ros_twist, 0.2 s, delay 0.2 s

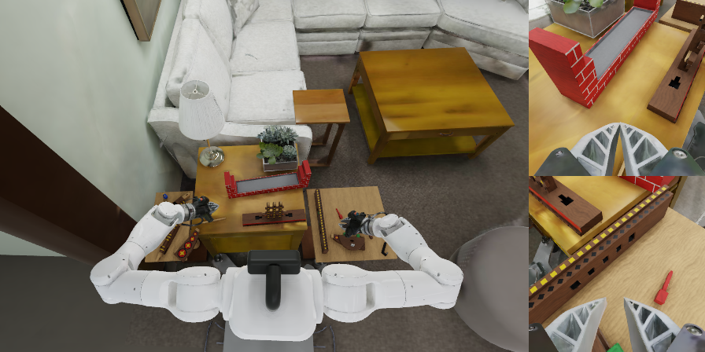R 364 -360 99, 38 46 -80, 73 -68 -4, 24. L 439 252 150, 45 -58 -68, -79 -62 1, 0. Camera -98 8 1389, 50 1 -87, 0 -100 -1

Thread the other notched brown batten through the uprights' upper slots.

right_twist: {linear: {x: -0.020, y: -0.075, z: -0.017}, angular: {x: -0.08, y: 0.00, z: -0.25}}
right_gripper: {position: 0.024}
left_twist: {linear: {x: 0.000, y: 0.000, z: 0.000}, angular: {x: 0.00, y: 0.00, z: 0.00}}
left_gripper: {position: 0.000}
